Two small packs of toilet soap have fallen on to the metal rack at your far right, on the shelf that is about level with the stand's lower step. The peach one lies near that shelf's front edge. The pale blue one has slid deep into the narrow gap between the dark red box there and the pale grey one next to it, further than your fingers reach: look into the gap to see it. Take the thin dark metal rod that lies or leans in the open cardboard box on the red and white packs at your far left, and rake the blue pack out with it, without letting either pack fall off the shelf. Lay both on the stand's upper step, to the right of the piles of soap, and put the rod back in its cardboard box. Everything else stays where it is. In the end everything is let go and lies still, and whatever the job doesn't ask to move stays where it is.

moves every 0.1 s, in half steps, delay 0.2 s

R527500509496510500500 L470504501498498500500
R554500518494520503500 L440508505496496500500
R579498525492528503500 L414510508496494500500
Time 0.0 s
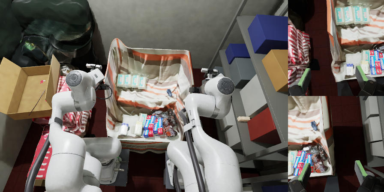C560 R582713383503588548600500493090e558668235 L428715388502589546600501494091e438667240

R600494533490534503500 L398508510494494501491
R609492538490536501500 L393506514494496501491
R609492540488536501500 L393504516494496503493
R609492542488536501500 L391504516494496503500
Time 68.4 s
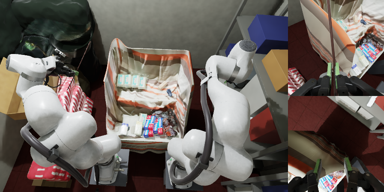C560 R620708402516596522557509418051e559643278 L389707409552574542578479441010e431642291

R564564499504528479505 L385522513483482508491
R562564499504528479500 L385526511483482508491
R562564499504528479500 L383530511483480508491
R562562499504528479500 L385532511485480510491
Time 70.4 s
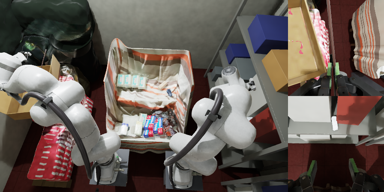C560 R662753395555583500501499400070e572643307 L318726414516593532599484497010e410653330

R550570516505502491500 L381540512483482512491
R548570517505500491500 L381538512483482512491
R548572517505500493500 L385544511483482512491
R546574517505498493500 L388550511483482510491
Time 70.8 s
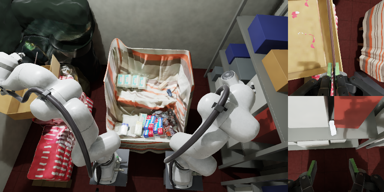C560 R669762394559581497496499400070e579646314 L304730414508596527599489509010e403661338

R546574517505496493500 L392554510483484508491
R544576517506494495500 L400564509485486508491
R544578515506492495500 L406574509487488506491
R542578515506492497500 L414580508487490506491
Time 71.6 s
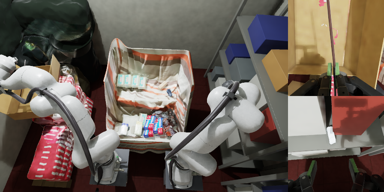C560 R685783392564576496495499400070e594655327 L280750415498599515596497528010e387682348

R536582516504488500500 L465604510
R534582516504486500500 L471604509
R534584514504486500500 L477606509
R534586514504486502500 L481606506
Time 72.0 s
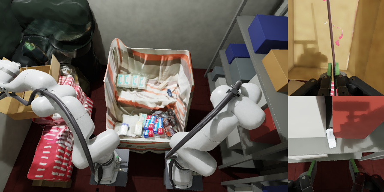C560 R690792391566575497497499400070e599661332 L277762415497599513596499530010e384688350

R534586514504486502500 L485608506502506502491
R534586514504486502500 L486610504502506502491
R532586512504486504500 L488610503504508502491
R530586513504486504500 L488610501504508502491
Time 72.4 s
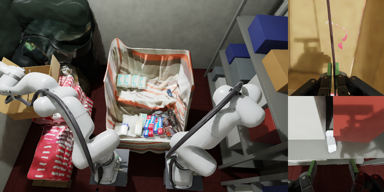C560 R698804390568573499501498400070e606670337 L275778416496599512595500531010e383696353

R532586512504486504500 L488610501504508502491
R532586512504486504500 L488610499504510502491
R528584513504486504500 L490604501504510502491e475552493
R516568512505488506500 L490580501504510502491e477542491
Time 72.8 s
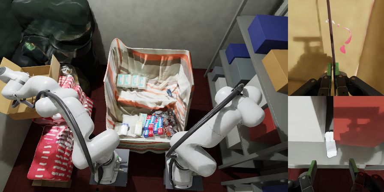C560 R703812389570572501503498400070e611677340 L275791416496599512595500532010e381701354

R512560513505488506500 L488568501504510502491
R506552515503488506500 L486556498502510502491
R504546516503488506500 L486552498500510502491
R500544514503490508500 L486550500500510502491
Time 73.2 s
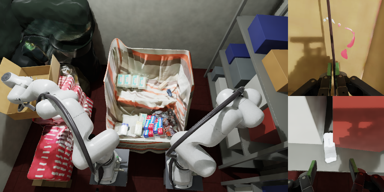C560 R708820389571571502505497400070e616684342 L275801416497599514595498532010e379706354

R495540513505490507500e527528489 L486546500500510504491
R493536513505490507500e526524485 L486542500500510504491
R493534511505490507500 L486538500500510504491
R495530509503492506500 L488536499500510502491
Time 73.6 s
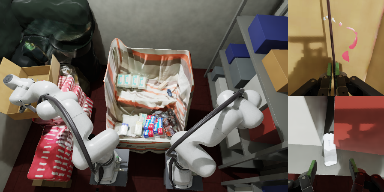C560 R710824389571571503507498400070e618688342 L274806416497599513595499532010e378709353

R493528511503492506500 L488536499502510502491
R489528513503492506500 L488536499502510502491
R487524514503492506500 L488530499502510502491
R485520512503492506500 L488524499502510502491
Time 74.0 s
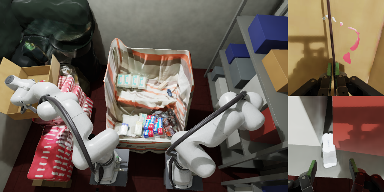C560 R712826389570571504507498400070e620690341 L274809416497599513595499532010e378711353

R483518512503492506500 L488518499502510504491
R483516512503492506500 L490516499500510504491
R481514510503492506500 L492516499500510502491
R481514510503492506500 L494516499500510502491
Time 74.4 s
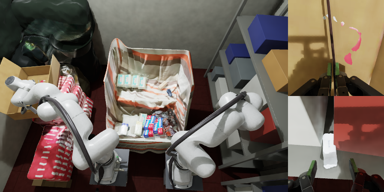C560 R712827389571571504508498400070e621691341 L274810416497599514595499532010e377712353

R483514508503494506500 L494516499500508502491
R487510506503496506500 L494512497
R492504503 L494506499
hold
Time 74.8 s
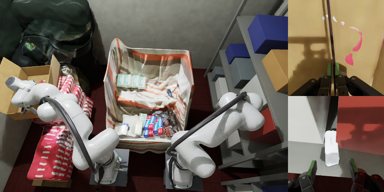C560 R710829390569572506510499401070e621691341 L273812416496599514596499529010e377713353

hold
hold
hold
hold
